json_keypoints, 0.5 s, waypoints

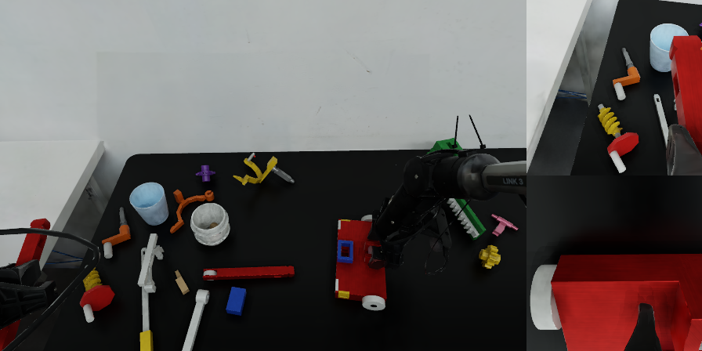R 350 -174 52, 3 18 -98, -98 20 0, 55. L 199 324 290, 79 11 -61, 14 -99 0, 18. Camera 20 25 635, 68 3 -73, -1 -100 -4
{"right": {"points": [345.9, -195.9, 169.5, 386.7, -182.0, 51.3, 313.0, -166.6, 51.7]}, "left": {"points": [104.8, 310.1, 362.8, 201.7, 304.7, 289.7, 196.4, 342.5, 289.8]}}

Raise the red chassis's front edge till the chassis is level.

{"right": {"points": [344.9, -195.5, 167.8, 365.6, -177.6, 49.6, 330.6, -171.0, 49.9]}, "left": {"points": [104.4, 310.8, 362.9, 199.8, 314.2, 289.5, 197.1, 334.0, 289.5]}}
